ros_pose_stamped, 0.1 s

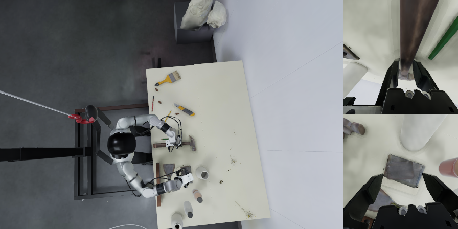R 368 -246 68, 46 15 -87, 31 -95 0, 81. L 365 -24 16, 31 -20 -93, 3 98 -19, 26. Camera 283 -45 1360, 3 18 -98, 99 -11 1
right_pose: {position: {x: 0.3678, y: -0.2457, z: 0.0676}, orientation: {x: -0.956, y: -0.151, z: -0.249, w: 0.040}}
right_gripper: {position: 0.0814}
left_pose: {position: {x: 0.3647, y: -0.0236, z: 0.0163}, orientation: {x: 0.002, y: 0.982, z: -0.099, w: 0.158}}
left_gripper: {position: 0.0256}

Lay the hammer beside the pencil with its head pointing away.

right_pose: {position: {x: 0.3677, y: -0.2459, z: 0.0675}, orientation: {x: -0.956, y: -0.151, z: -0.249, w: 0.040}}
right_gripper: {position: 0.0816}
left_pose: {position: {x: 0.3686, y: -0.0243, z: 0.0142}, orientation: {x: 0.003, y: 0.981, z: -0.098, w: 0.166}}
left_gripper: {position: 0.0000}
